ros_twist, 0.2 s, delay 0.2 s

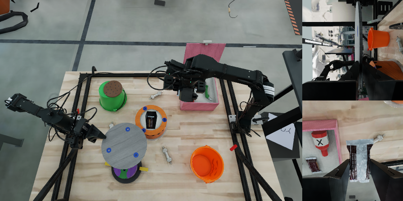R 144 -126 224, 22 12 -97, 5 99 14, 27. L -90 215 238, -34 -94 0, 0 0 -100, 4. Camera -254 5 919, 44 1 -90, -1 -100 -2

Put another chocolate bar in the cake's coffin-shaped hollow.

right_twist: {linear: {x: -0.182, y: 0.259, z: -0.010}, angular: {x: 0.28, y: 0.03, z: 0.01}}
right_gripper: {position: 0.021}
left_twist: {linear: {x: 0.000, y: 0.000, z: 0.000}, angular: {x: 0.00, y: 0.00, z: 0.00}}
left_gripper: {position: 0.000}
